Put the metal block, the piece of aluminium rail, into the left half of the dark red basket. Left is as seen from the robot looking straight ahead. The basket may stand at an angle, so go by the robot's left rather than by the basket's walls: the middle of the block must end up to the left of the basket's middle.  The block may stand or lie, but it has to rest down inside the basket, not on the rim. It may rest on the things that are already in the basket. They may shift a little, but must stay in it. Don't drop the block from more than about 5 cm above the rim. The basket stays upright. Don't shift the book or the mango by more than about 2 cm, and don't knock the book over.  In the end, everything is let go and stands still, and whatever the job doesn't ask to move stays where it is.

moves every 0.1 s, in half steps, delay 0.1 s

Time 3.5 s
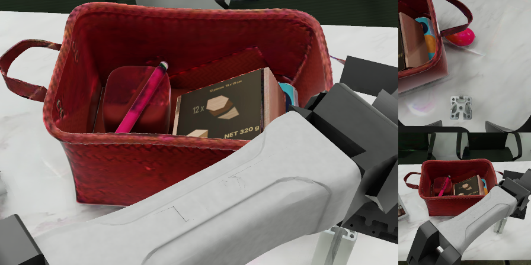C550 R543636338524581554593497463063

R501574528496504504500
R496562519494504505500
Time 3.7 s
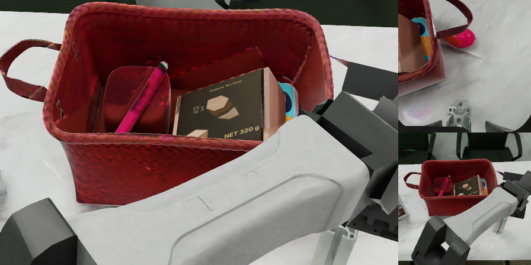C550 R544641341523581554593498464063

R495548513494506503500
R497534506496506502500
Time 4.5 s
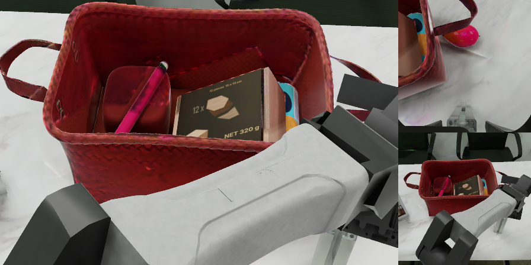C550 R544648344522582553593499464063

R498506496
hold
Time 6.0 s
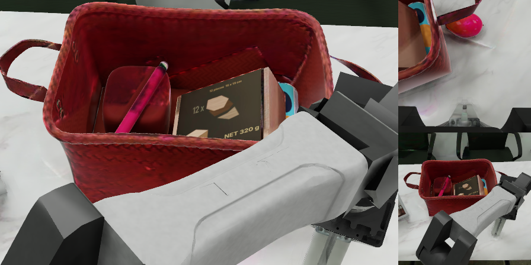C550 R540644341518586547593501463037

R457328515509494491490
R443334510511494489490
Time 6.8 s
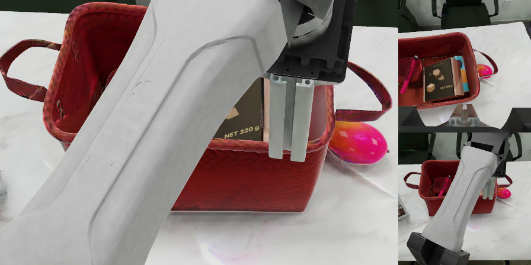C550 R522597357521573565597492477037

R423476605505492508490
R423502609499492508490
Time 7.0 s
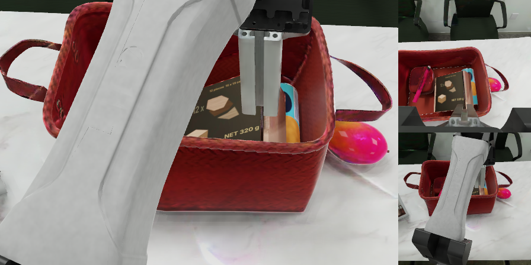C550 R515593366517571569598493483037

R423510611499494506490
R420532593495494507490
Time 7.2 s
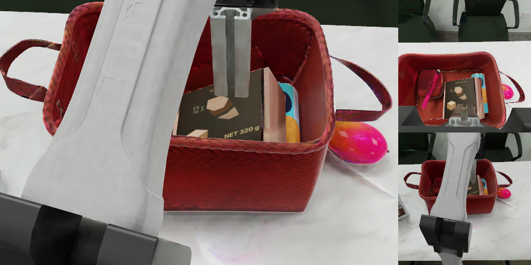C550 R508596377511573567599495489037

R419548573493496507490
R430562546492500505490
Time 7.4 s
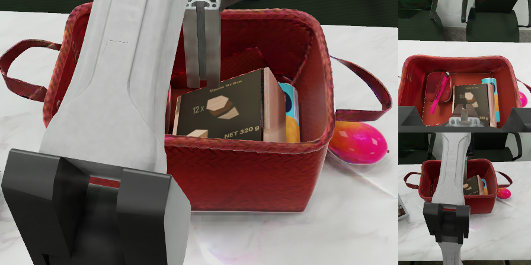C550 R500602384507577564600497493037

R439570531494502503490
R454572517496504500490
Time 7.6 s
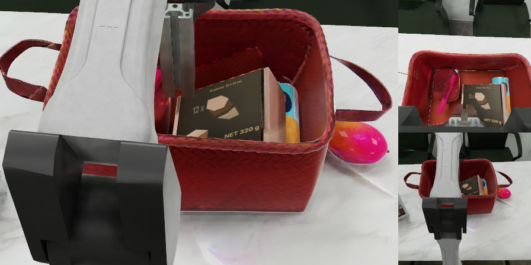C550 R493609387504581559600498496037

R461558508502506500490
R470528503510506499490
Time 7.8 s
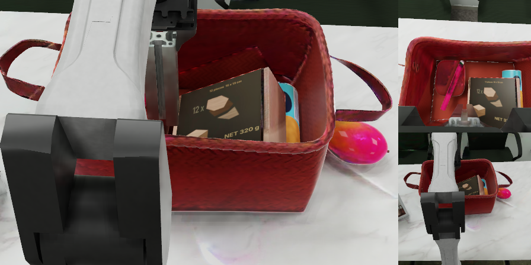C550 R488621387503586551600498497037

R476504499516504500490
R486468503522504500490
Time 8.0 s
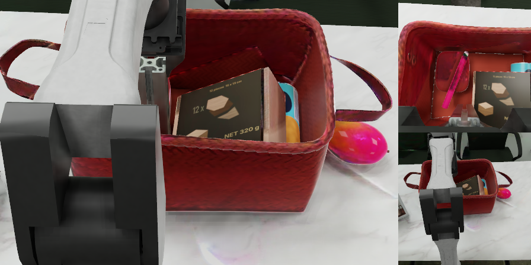C550 R485629386503589546600497498037

R497446508526504499490
R501438514526506499490
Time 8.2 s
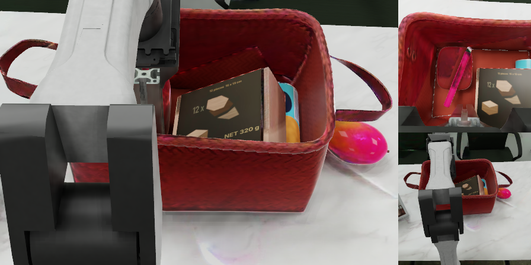C550 R484631385503589546600497498037

R503444512524504499490
R503450506520504500490
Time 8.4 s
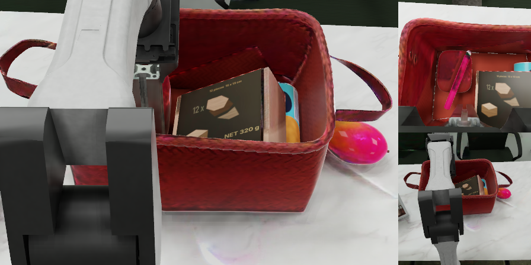C550 R484630386504588548600497497037

R502452504518504500490
R502456502516504500490
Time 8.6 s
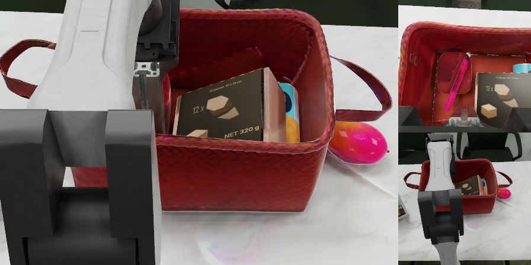C550 R484629386504586550600497497037

R500470502512502501490
R500488504
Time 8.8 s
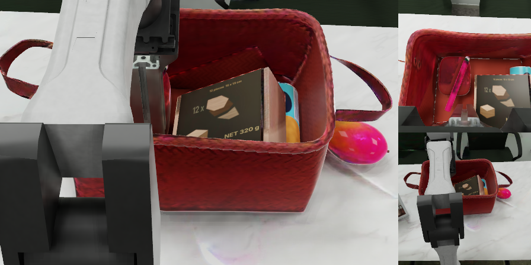C550 R484625386504584554600497496037

R500502504
R500508502
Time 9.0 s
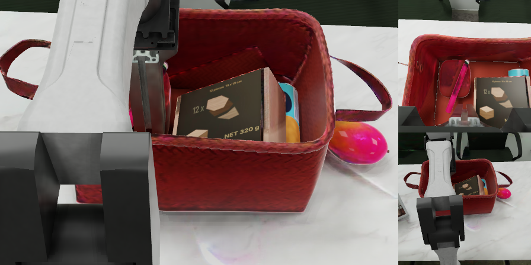C550 R484623386505582557600498495037

R500508502
R500508502
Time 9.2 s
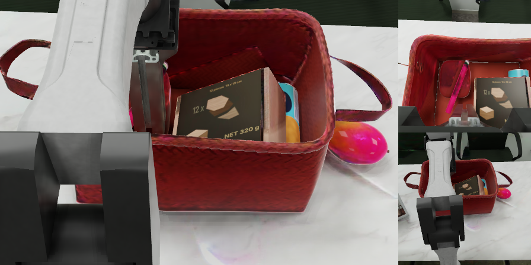C550 R484623386505582557600498495037

R500508502
R500508502
R500508502
R500508500
R500508502
R500508500
R500508502
R500508502
R500508500
R500506500
hold
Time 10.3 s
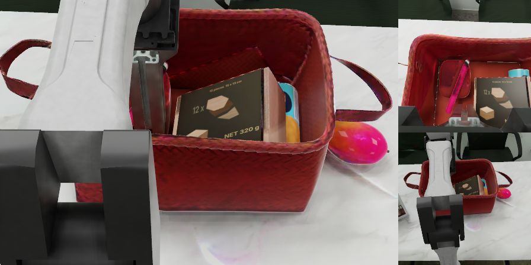C550 R484623386505583556600498495037

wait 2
R498508498500502500490
R493516495504504502490
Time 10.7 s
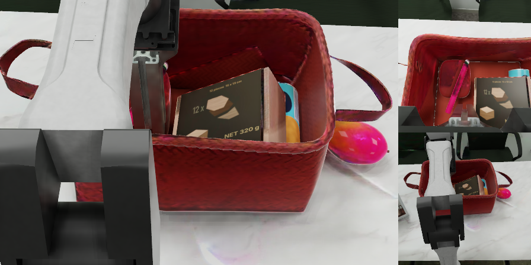C550 R484624386505583556600498495037

R493524493
R491518489506504501490
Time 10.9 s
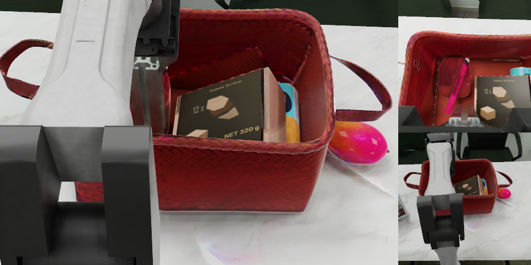C550 R484628386505584554600498495037

R491498495512502499490
R494486503518502498490
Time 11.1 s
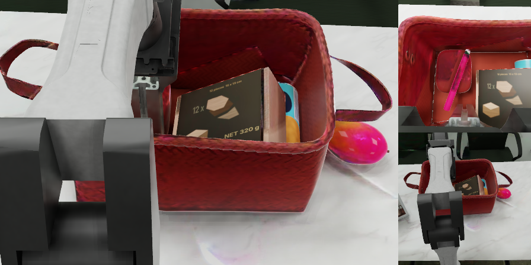C550 R484634384504586550600498494037

R496482504520502498490
R498484504518502500490
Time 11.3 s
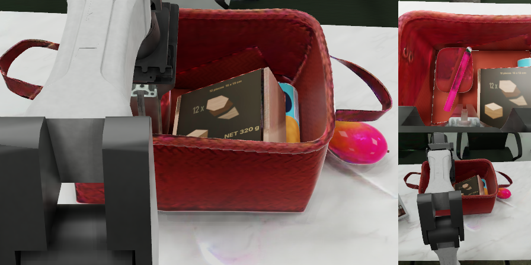C550 R483637384504586550600498495037

R499488506518502500490
R499490506516502500490
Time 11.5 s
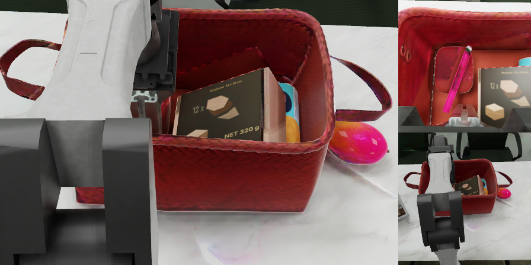C550 R483639384505586551600498494037

R498492504516502498490
R498490504516502498490
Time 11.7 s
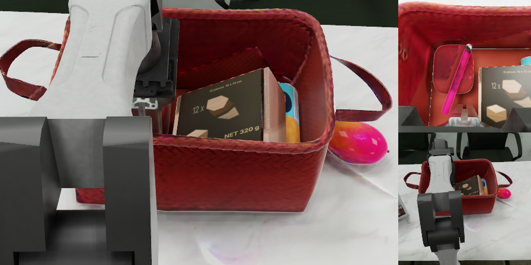C550 R483642384505586551600498494037

R501490506516502498490
R499488506518502500490
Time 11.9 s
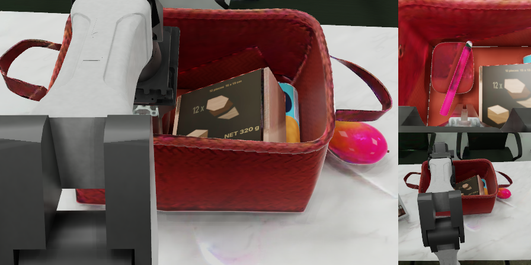C550 R483645384505586551600498494037

R499490506516502500490
R498492504516500498490
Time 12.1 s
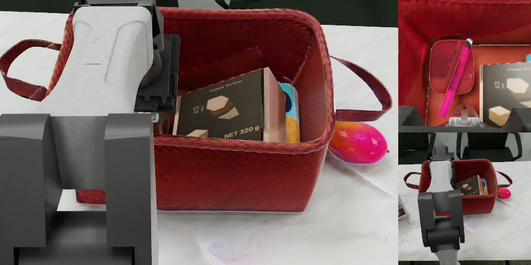C550 R483647384505586551600498494037

R498496500512500499490
R500504498508500499490
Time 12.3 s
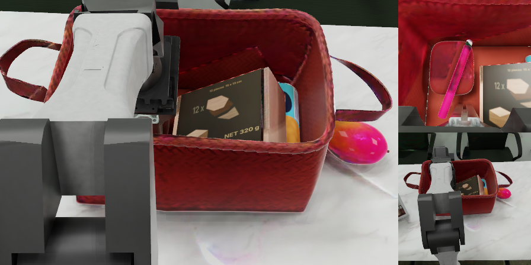C550 R483648384505584553600498494037

R500504496
R500504496
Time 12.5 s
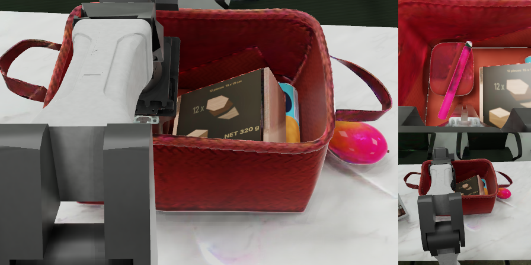C550 R483648384505583555600498494037

R499504494
R499504492
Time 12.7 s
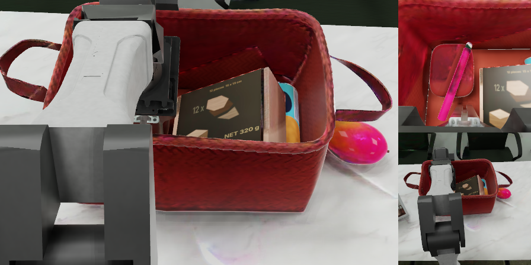C550 R483648384505583556600498494037

R499504492
R499504492
